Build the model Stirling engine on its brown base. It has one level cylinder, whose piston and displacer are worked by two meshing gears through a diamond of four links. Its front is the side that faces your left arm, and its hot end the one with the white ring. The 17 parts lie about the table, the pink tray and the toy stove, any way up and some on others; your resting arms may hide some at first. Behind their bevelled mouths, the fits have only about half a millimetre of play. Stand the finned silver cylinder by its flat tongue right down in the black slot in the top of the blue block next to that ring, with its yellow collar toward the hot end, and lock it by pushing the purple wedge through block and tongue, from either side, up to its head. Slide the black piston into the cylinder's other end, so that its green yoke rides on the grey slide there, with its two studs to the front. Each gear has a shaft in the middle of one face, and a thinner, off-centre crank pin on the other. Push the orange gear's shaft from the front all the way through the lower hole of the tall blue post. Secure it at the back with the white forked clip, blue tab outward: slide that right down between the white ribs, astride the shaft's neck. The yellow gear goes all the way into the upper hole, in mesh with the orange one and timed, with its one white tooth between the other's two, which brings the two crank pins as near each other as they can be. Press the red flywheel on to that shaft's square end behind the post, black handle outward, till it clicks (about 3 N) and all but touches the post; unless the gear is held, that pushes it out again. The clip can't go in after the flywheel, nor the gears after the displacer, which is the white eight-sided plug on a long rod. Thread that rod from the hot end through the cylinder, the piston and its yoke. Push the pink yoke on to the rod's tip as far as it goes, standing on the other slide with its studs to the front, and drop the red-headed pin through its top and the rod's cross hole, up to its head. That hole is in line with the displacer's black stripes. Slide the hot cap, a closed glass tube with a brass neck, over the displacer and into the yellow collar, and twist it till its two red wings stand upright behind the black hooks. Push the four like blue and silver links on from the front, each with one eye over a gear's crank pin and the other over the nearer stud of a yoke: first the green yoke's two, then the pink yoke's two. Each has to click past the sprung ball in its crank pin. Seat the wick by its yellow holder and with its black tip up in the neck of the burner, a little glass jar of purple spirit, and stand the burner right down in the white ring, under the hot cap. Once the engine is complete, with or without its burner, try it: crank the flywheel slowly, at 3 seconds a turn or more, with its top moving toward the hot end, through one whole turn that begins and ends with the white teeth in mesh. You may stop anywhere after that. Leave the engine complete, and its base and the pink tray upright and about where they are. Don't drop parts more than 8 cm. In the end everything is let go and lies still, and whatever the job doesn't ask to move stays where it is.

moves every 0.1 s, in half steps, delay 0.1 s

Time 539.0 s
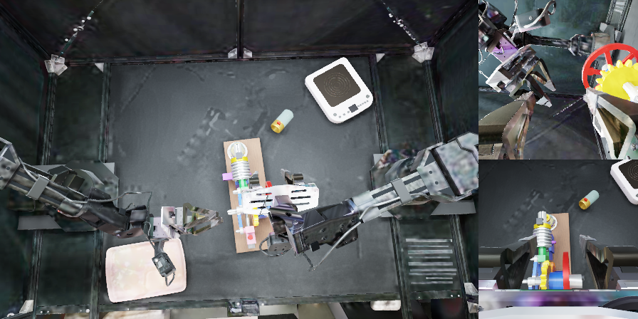C576 R520696292486579560599510511051 L494697266600493507507599486053

R518512559472508494500 L547464541473498508500
R518514557470508496500 L549470547475496510500
R523518554466506496500 L553470554473494514500
R519518549470506498500 L549472553475494512500
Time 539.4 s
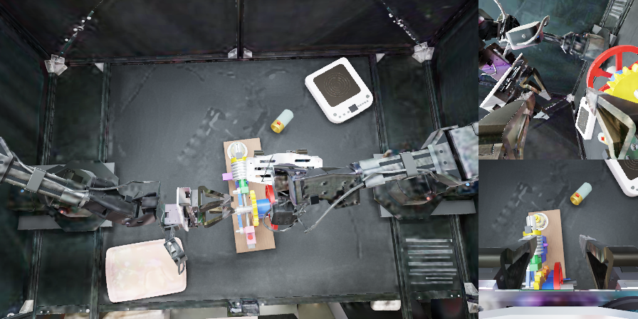C576 R523697303491589545600508505051 L501693273600502508500595469053

R519518551470508500500 L548476561475494512500
R519520545468508502500 L548480567475492514500
R517520545470508502500 L546482569479492513500
R517520545470508504500 L543490575479490515500
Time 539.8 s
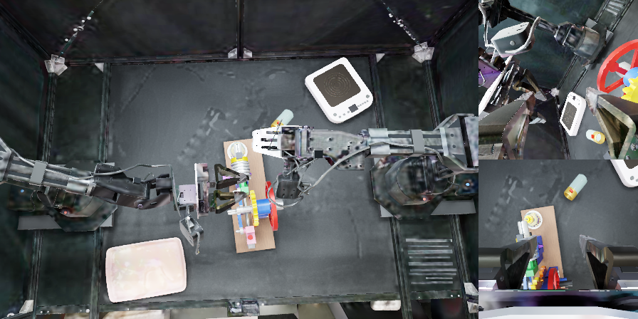C576 R527699312492595529600509499051 L508691283599513510493589454053

R515522541468508506500 L541494579477490517500
R515520539470510506500 L539498579477490517500
R513522539469512508500 L533500582479488515500
R511522539469510510500 L531502584481488515500
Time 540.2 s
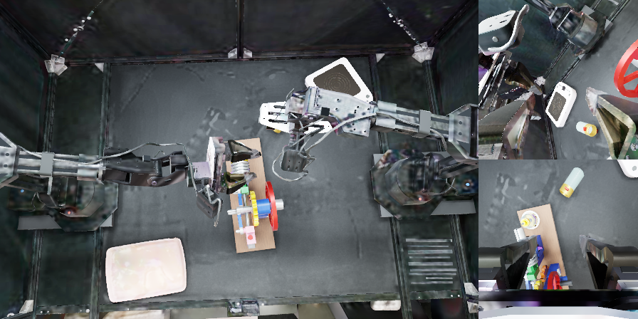C576 R530702320490599513599511492051 L514692295596524513488580441053

R509522539469510512500 L528504588479488517500
R509522539471512512500 L522508590479488515500
R507522539473514514500 L518512591479488515500
R506522536473514514500 L518512589477488513500
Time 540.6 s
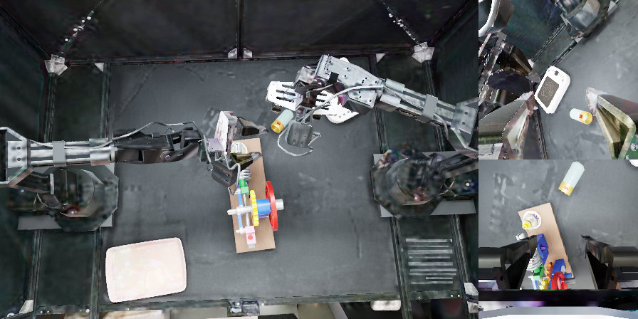C576 R532705328483599498597516483051 L517695309592537516484570431053

R502516524481510511500 L514504565484490507500
R502518524479510511500 L510508563486490507500
R502526528477510511500 L509512571483490509500
R503528540475516512500 L506518585481488511500
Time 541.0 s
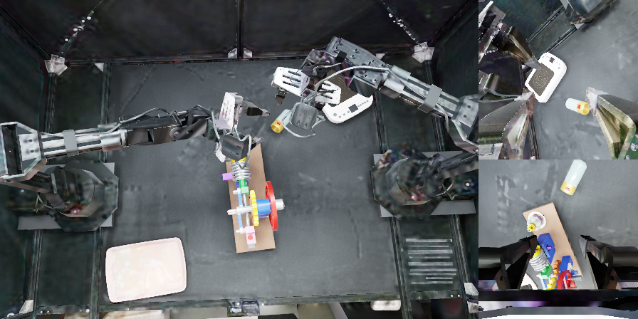C576 R534707333476596488595521476051 L518699319588545516483560422053

R502524532481514509500 L504510568488490505500
R500532530481512509500 L504514564488490505500
R500538532477514511500 L504522566486490507500
R501544540473518512500 L501528580483488509500
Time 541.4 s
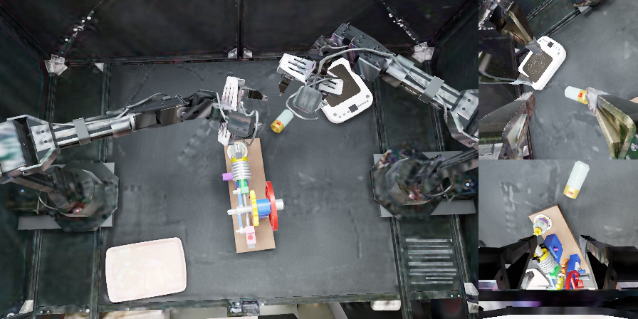C576 R535710339469593481591524467051 L518704330584552517485552416053

R504534532479514509500 L500514564488490505500
R502540530479514509500 L500522558488490503500
R500552530477516509500 L502530560488490503500
R503560538473518508500 L499540570486490505500
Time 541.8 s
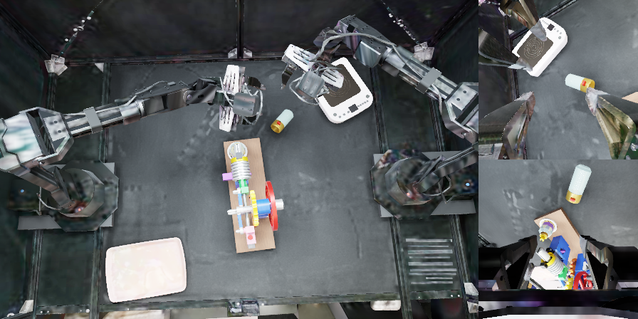C576 R536715346462589474587525457051 L517711340580558517488543410053

R504546530480514505500 L500522556492492503500
R503554522478514503500 L501530550494492504500
R501570516474514502500 L503540546494492502500
R505586518470516502500 L501554552490492503500
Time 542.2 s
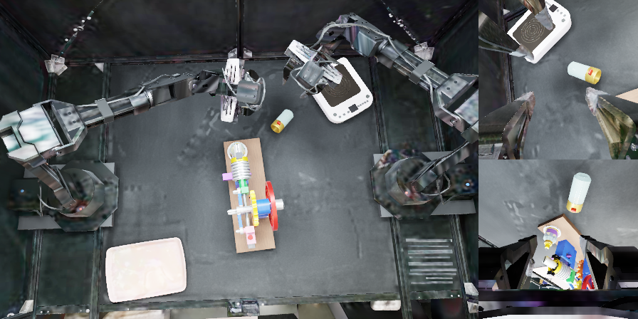C576 R537723351457584468583522448051 L516720347576563516490536407053

R505562516478512501500 L501532544494494502500
R504560504480510497500 L502536536498494500500
R503564492478506495500 L504542530502494500500
R505570490478506495500 L502552528502492502500
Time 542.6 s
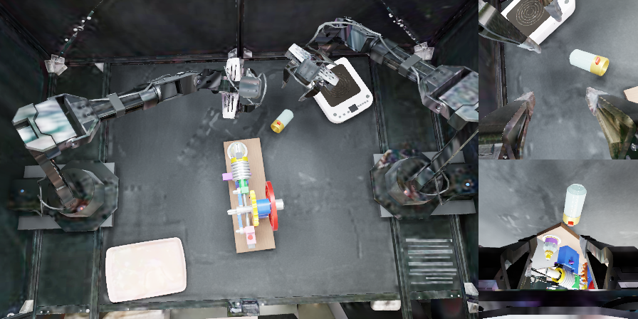C576 R538734353456581461580515441051 L516729353574565517493531405053

R504560494480506495500 L498548524500494504500
R503550492482506495500 L499526518
R503544490484504497500 L499508512
R503536488488502497500 L497496514
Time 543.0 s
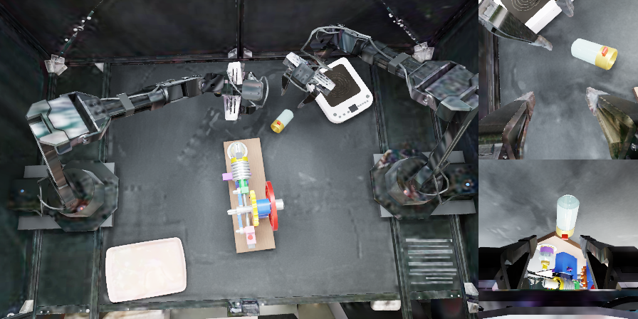C576 R539743352459579454579506439051 L516737354572567518495531405053

R503530490490504497500 L499494512
R501526490490504497500 L499492512
R501524492490502497500 L499492510
R501524490490502497500 L500496506
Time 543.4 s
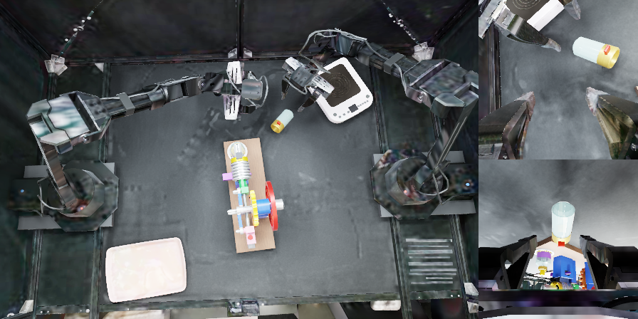C576 R540748351460578452579502439051 L516737355572567519496531405053

R499522490490502497500 L502494504
R499518490492502499500 L502494502
R499514492494502500500 L502494502
R496510494494502500500 L502496502
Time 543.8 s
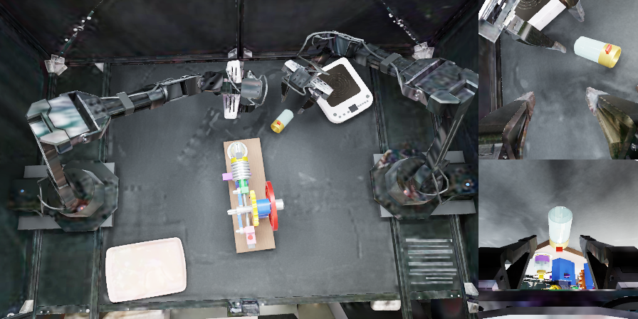C576 R540750350461578450579500439051 L516737356572567519496531405053

R496508494494502500500
R496508494
R498504496
R498506496
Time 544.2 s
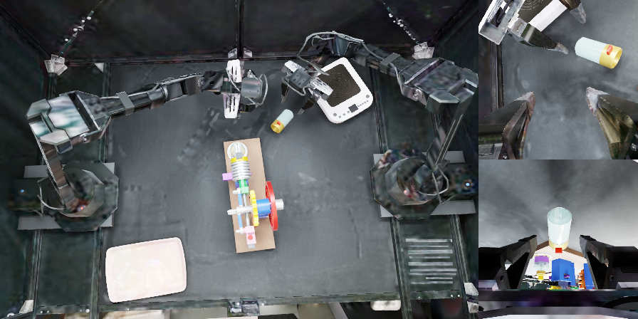C576 R540751350462577449579499439051 L516737356572567519496531405053

R496502496
hold
hold
hold
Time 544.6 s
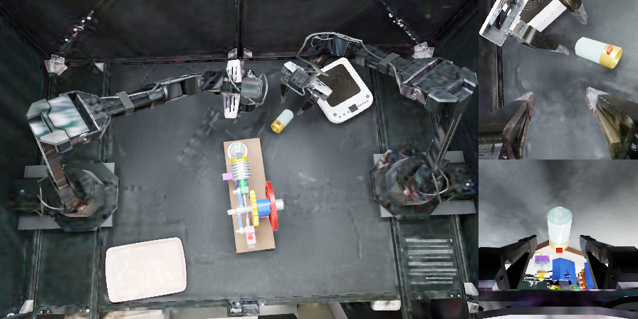C576 R540751350461576449579498438051 L516737356572567519496531405053

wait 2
R495516490500502502500
R487528483
R487528483
R489524481502498502500
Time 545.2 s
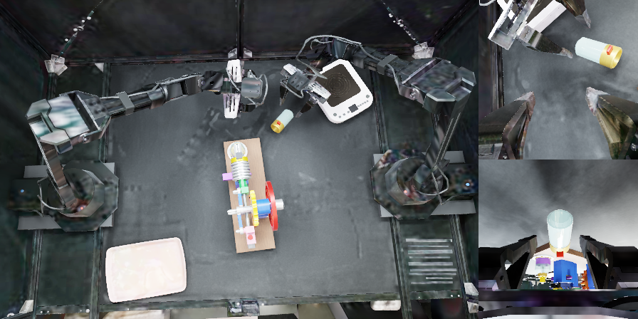C576 R539754348460576449578499437051 L516737356572567519496532405053

R489520483
R491520485
R493518486502500502500
R493516488
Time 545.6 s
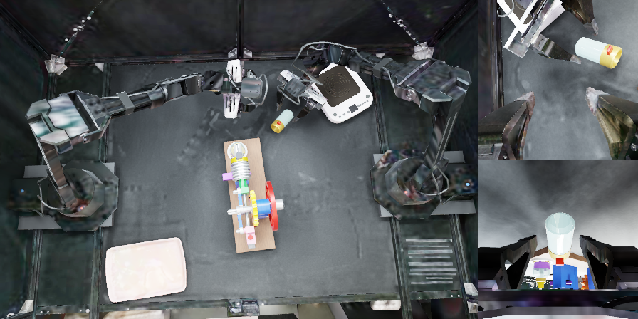C576 R537757346459576449578500437051 L516737356572567519496532405053

R493516489
R493514489
R493514488
R497510492
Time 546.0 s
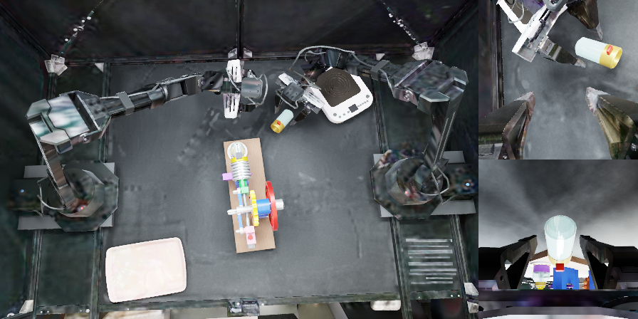C576 R536760345458576450578501437051 L516737356572567519496532405053

R498504496
R500502496
hold
R500502496
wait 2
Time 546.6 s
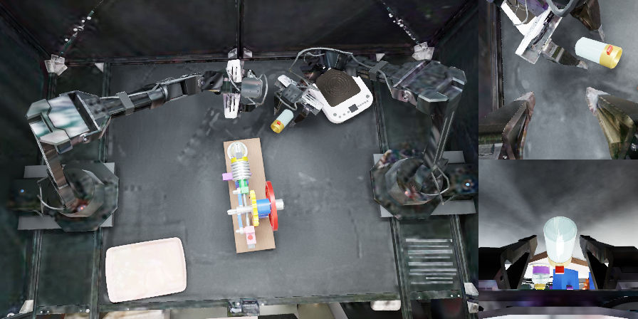C576 R535760344459576450578501437051 L516737356572567519496532405053

hold
hold
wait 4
R500500500500500500460
R500498500500500500460
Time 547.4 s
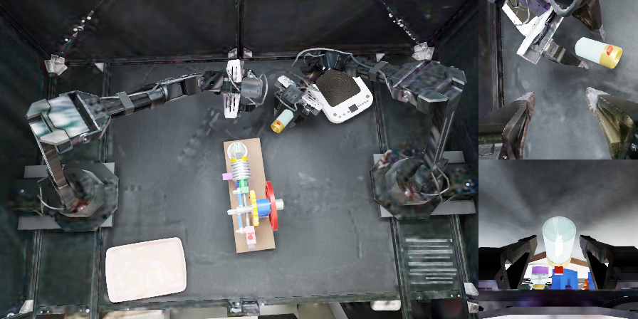C576 R535761344459576450578501437045 L516737356572567519496531405053

R500498502500500500462
R500498500500500500466
R500498500500500500466
R500500502500500500466
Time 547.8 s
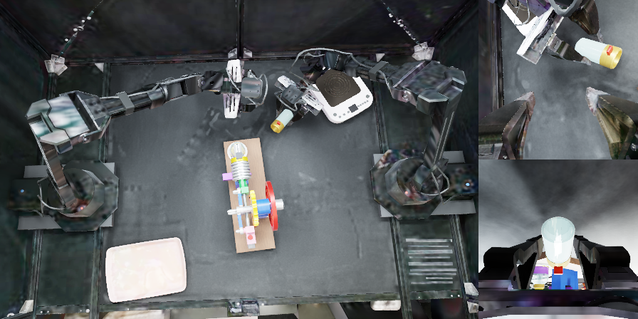C576 R535761343459576450578501437035 L516737356572567519496531405053

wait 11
R500478502 L475500482490502497500
R500458500 L450500463480506497500
R498444504 L439496456476506498500
R482436507507494511490 L435492452472508494500
R465436510511486519490 L435494446472510492500
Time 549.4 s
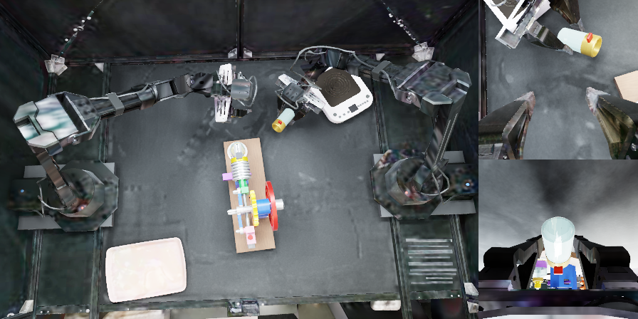C576 R536756343460576448579500438035 L509736350574567509493521402053

R461442509511484519490 L443494448475510490500
R454450505513480523490 L445490446475508486500
R450456503514478525490 L444490438473510482500
R456466503511482521490 L455492451479508485500
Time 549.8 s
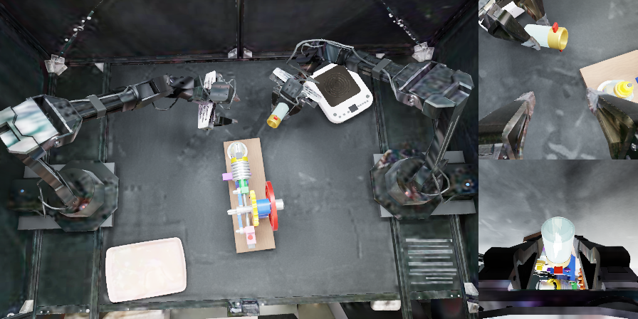C576 R530748344457574448584512447035 L500734340578562494487507401053

R452470499511480523490 L457490451479506479500
R448472501512476527490 L454488445478506472500
R440472496516472531490 L449488447478504464500
R436474492516472533490 L451488455480500463500
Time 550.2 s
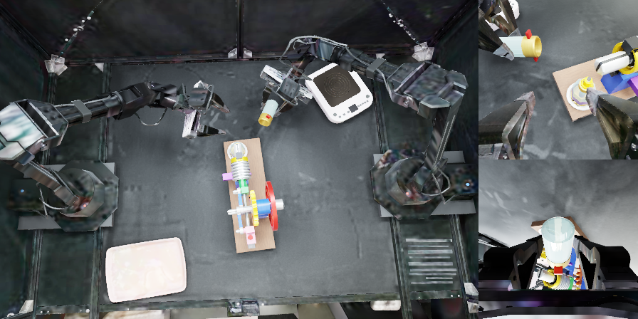C576 R522744344454571447588528461035 L493732331586548484483498402053

R437476488516472531490 L454502467485494461500
R439476488514474531490 L453516477489488461500
R441476486514476531490 L461546487492484471500
R447476484514476529490 L464572496495484482500
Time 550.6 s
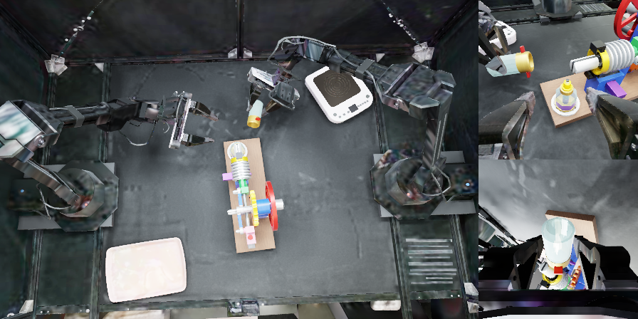C576 R512741342450567445586547480035 L486731326595526484484497401053

R459480487511482523490 L472570498497486490500
R457482481511482523490 L480546499494492496500
R455482479510482525490 L488526495494496500500
R459482481511486523490 L490514495
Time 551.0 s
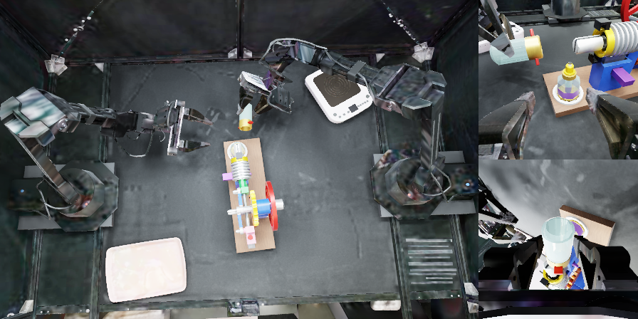C576 R505739339448564443580560494035 L483739326598518490490498400053

R469484478509490517490 L490514493
R475484480507492514490 L493514491
R481484481505494512490 L493514491
R485486483503494510490 L492510493
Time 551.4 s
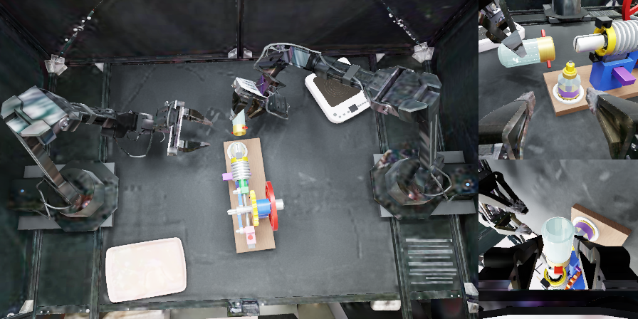C576 R500738335447562442574567503035 L482740326598518490491497400053

R487486485503496508490 L496504498
R489488485503496508490 L498504498
R489488483503496508490
R491490483502496506490
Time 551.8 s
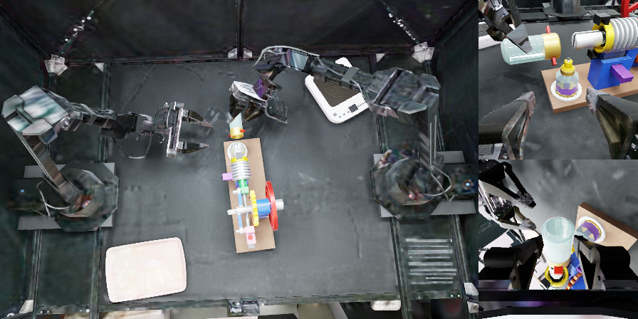C576 R498738332446561442571570507035 L482741325598519490491497400053

R495488490
R496490494
R498490496
R498490496
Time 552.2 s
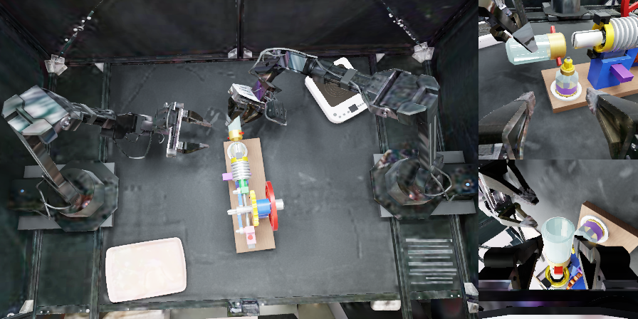C576 R497737331446560441570571509035 L482741325598519491491497400053

R498492496
R498492496
R498490498
R498490498
R500492500
R500494502
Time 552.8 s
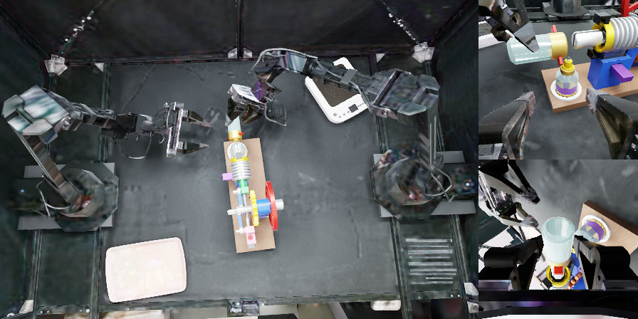C576 R497737330446560441570571509035 L482741325598519491491497400053

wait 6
R500498494
R503498488
R503500488
R503500488
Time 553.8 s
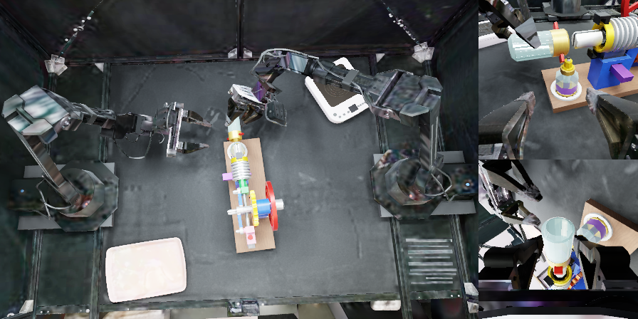C576 R497736330445560441569572509035 L482741325598519491491497400053

R505502484498498500490
R505502488
R502504494
hold
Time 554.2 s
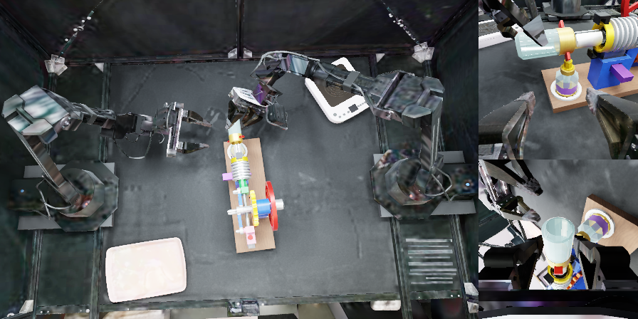C576 R498736328445559441569572509035 L482741325598519491491497400053

R502504498
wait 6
R500500498
R500502494
R501502492
R501498492
R501498490
